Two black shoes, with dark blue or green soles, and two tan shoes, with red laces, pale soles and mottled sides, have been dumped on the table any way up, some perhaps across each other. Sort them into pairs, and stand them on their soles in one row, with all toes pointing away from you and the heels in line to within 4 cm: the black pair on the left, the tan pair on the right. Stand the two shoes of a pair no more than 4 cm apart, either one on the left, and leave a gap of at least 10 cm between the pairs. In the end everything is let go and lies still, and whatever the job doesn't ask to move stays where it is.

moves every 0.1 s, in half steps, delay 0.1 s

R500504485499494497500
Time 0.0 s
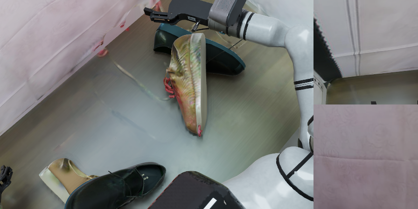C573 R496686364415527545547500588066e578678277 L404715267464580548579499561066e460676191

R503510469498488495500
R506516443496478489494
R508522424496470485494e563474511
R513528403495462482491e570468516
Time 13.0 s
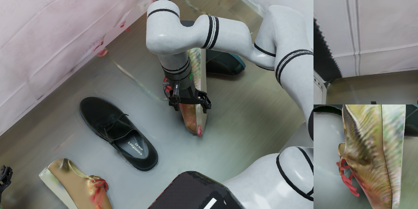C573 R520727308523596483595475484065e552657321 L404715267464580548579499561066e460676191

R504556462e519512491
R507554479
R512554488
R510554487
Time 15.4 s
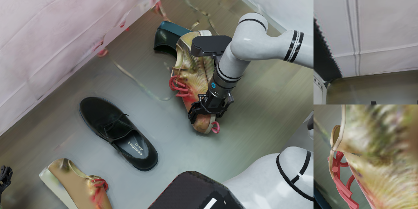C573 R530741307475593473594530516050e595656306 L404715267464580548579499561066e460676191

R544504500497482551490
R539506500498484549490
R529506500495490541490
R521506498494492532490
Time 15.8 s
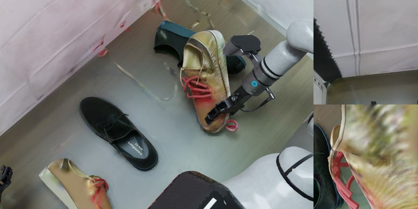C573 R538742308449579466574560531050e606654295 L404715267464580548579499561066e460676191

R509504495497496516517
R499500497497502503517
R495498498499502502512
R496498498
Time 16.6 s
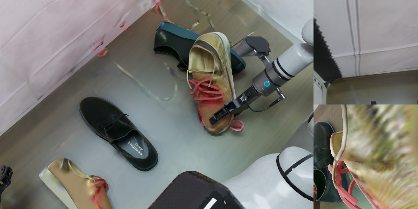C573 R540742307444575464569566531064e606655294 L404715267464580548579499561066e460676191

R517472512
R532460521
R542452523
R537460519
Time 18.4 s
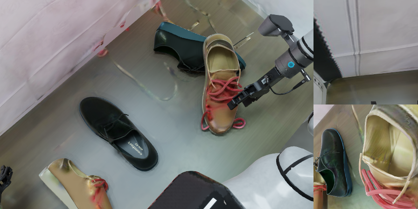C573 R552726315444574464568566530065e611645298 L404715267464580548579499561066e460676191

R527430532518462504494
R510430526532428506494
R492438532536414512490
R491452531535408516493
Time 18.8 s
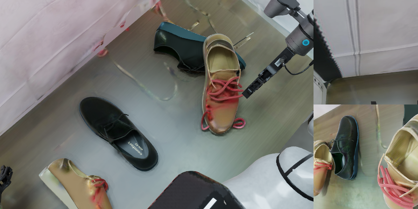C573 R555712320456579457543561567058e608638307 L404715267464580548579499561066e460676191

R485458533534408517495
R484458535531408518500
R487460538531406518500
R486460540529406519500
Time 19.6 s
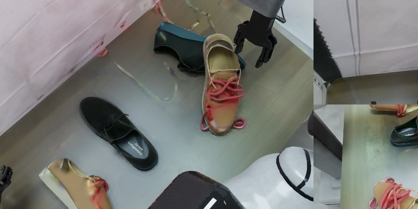C573 R551697334493590458426523563053e589628328 L404715267464580548579499561066e460676191

R482472549525406518500
R481484546523406517500
R487520534517422512500
R489550524514438508500
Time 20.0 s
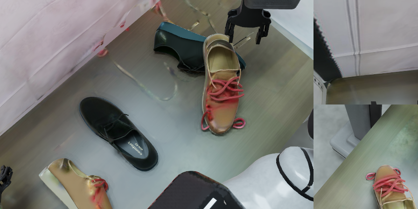C573 R547694344505597474400505497053e582622332 L404715267464580548579499561066e460676191

R494552508506462505500e501514498
R496542498504484502500e503510497
R498520499502494501500
R499508497
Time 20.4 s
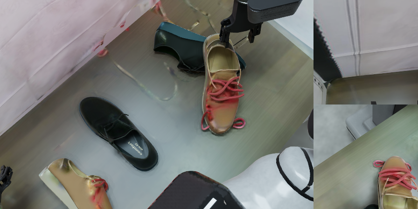C573 R547702345508597479402503479053e582624332 L404715267464580548579499561066e460676191

hold
hold
R504516495502502501500
R507530490503506499500
R511546485503508499500
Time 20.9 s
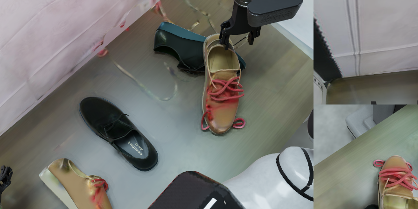C573 R547705344508598480402504481053e584626331 L404715267464580548579499561066e460676191

R512556483504506500500
R512558483
R507554485
R503552488
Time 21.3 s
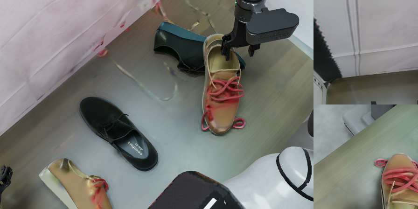C573 R549716341507598482401504484053e587631328 L404715267464580548579499561066e460676191

R503552488
R500542489
R500534491
R500524496
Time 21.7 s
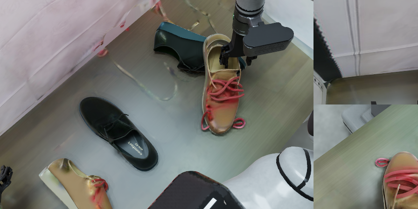C573 R550724339507598482401504484053e587635327 L404715267464580548579499561066e460676191

R502516496
R501508498500502500460
R500504500500502500460
R500502500500500500460
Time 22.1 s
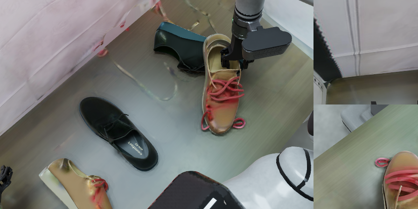C573 R550726339507598482401504484031e587636326 L404715267464580548579499561066e460676191

R500502500500500500479
R500502500500500500484
R500502500500500500484
R500502500500500500484
R500486500
R500472500
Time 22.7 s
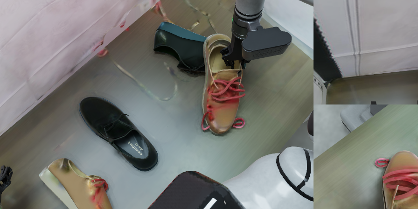C573 R550726339507598482401504484017e588635326 L404715267464580548579499561066e460676191

R500446500
R499430502
R498426504
R498428504
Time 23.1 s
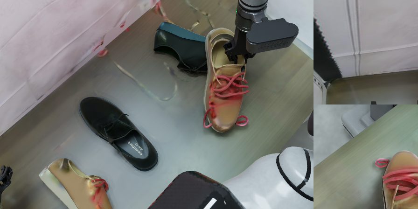C573 R550716339507598481401504485017e589631327 L404715267464580548579499561066e460676191

R499444502
R499460502
R498480499
R497490501
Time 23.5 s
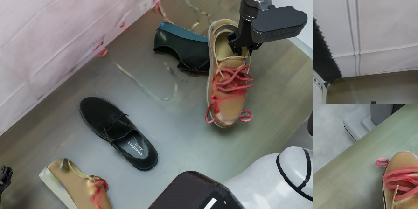C573 R550706339507598482401504485017e589626328 L404715267464580548579499561066e460676191

R498496499
R498496499
R498496499
R497496501
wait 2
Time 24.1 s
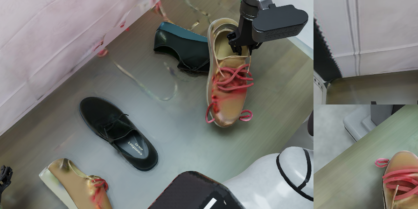C573 R550705339507598482401504484017e590625328 L404715267464580548579499561066e460676191

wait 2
R498498504501510503490
R499498508499520506490
R499498517500538511490
R496496523499554513490
R496494529499562517490
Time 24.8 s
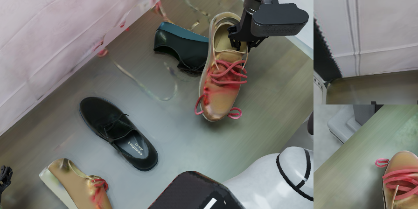C573 R549705341498598481400498505017e593625326 L404715267464580548579499561066e460676191

R495492531498564519490
R498492534496566518490
R498492534496568518490
R499494537495568520490
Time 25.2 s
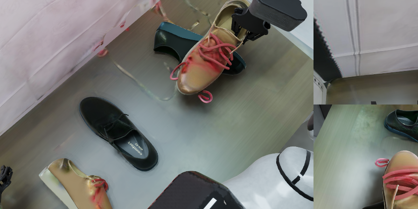C573 R547702348477596486415487550017e601626320 L404715267464580548579499561066e460676191

R499498537495566520490
R502502540495566520490
R503504543495566520490
R509514543495566520490
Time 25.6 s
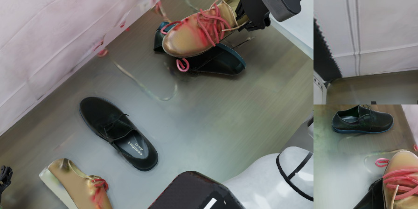C573 R547701358458591501457479588017e608629312 L404715267464580548579499561066e460676191

R511520544495566520490e522542455
R517532545494568517490e516548455
R519542546493568516490
R522556543493566515490
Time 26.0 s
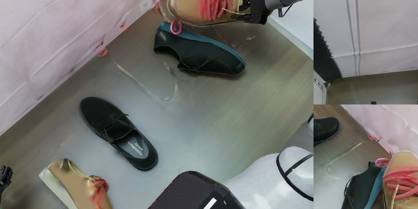C573 R551707367452586520508482598017e612637303 L404715267464580548579499561066e460676191

R525566542493566515490
R526586536492562514490
R525600533494558513490
R513596519497538507490
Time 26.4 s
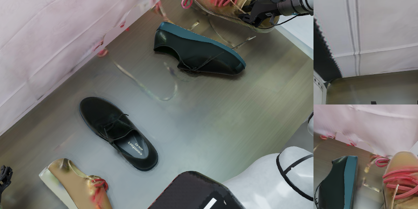C573 R556721375457583534548489587017e611646297 L404715267464580548579499561066e460676191

R501584512499520506490
R496564509500508504490
R496552505
R492534503
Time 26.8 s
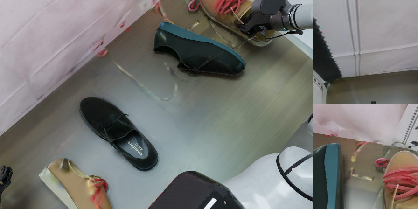C573 R558739376460583538559492580017e606655295 L404715267464580548579499561066e460676191

R492526503
R494516504
R495510502
R496504505
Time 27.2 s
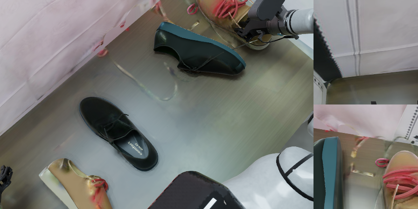C573 R557743376459583538559492580017e604657295 L404715267464580548579499561066e460676191

R497502503
R497498503
R497498503
R497498503
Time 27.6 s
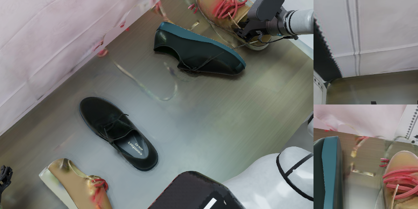C573 R557743376459583538559492580017e603658295 L404715267464580548579499561066e460676191

R497498503
hold
hold
hold
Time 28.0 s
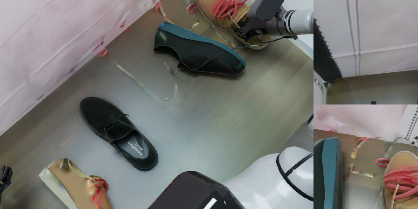C573 R557743377459583539559492580017e603658295 L404715267464580548579499561066e460676191

hold
hold
hold
hold
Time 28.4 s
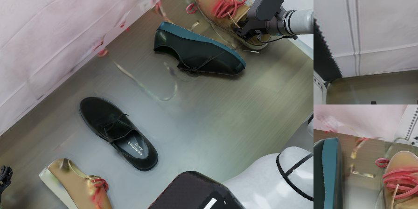C573 R557743377459582539560492580017e603658295 L404715267464580548579499561066e460676191

hold
hold
hold
hold
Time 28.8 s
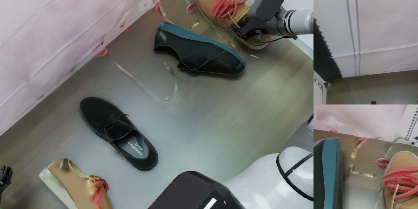C573 R557743377459582539559492580017e603658295 L404715267464580548579499561066e460676191

hold
hold
hold
R500500500500500500514
R500500500500500500510
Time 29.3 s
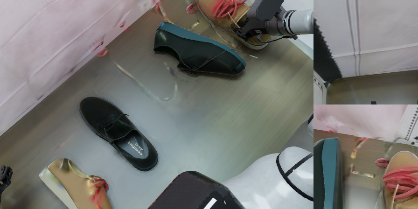C573 R557743377459582539560492580018e603658295 L404715267464580548579499561066e460676191

R500500500500500500508
R502500496
R508488488
R513476482
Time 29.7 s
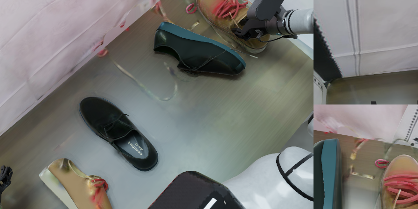C573 R557741376458582539560492580026e605657294 L404715267464580548579499561066e460676191

R523456469
R528442458500498496500
R512444453500468476514
R491452452499438458514
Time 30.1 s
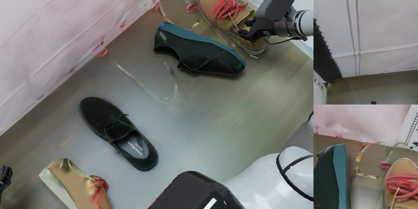C573 R559733370459583537556491582029e609652291 L404715267464580548579499561066e460676191

R468466464500424452520
R459480475501420450513
R450488480501418450518
R446488484502418451512
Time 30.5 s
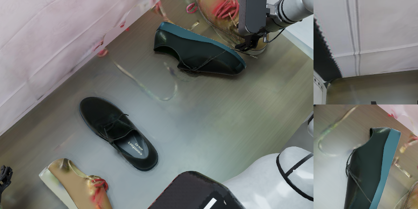C573 R553728361475595517501482598052e607641306 L404715267464580548579499561066e460676191

R442488483502420451509
R439488484502420451500
R437490485502418452500
R434490481502420452500
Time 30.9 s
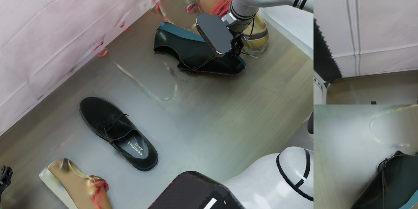C573 R541727355507599511436496576063e583638326 L404715267464580548579499561066e460676191

R432490476503420453500
R431488473503420453500
R434488471504420451500
R432488470504420451500
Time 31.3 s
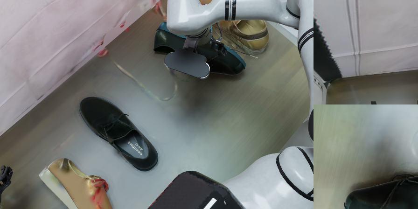C573 R530725350532591524408525530063e555639330 L404715267464580548579499561066e460676191

R433488468504420451500
R433488468506422452500
R437492470506422452500
R439494470507422450500
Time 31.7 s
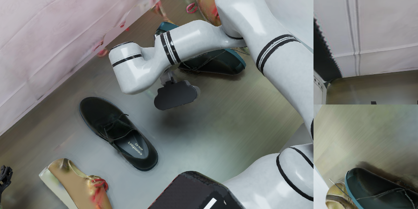C573 R518723345542576549420557480063e530642321 L404715267464580548579499561066e460676191

R443498476509426451500
R444502484509426451500
R457514503508436458500
R468524517507448464500
